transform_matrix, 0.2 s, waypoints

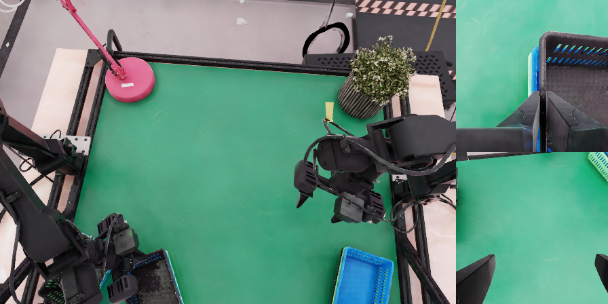R -109 -164 217, -42 34 -84, 27 93 24, 77. L -227 208 93, 3 -54 -84, -87 -42 24, 5. Camera -235 12 878, 34 2 -94, 8 -100 1
right matrix: -0.868 0.267 -0.418 -0.109 0.126 0.934 0.335 -0.164 0.480 0.238 -0.845 0.217; gripper: 0.077
left matrix: 0.486 -0.874 0.030 -0.227 -0.729 -0.424 -0.538 0.208 0.482 0.239 -0.843 0.093; gripper: 0.005

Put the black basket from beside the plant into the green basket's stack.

right matrix: -0.869 0.268 -0.417 -0.109 0.127 0.934 0.335 -0.164 0.479 0.238 -0.845 0.217; gripper: 0.079
left matrix: 0.488 -0.873 0.030 -0.227 -0.728 -0.426 -0.537 0.207 0.482 0.240 -0.843 0.091; gripper: 0.019
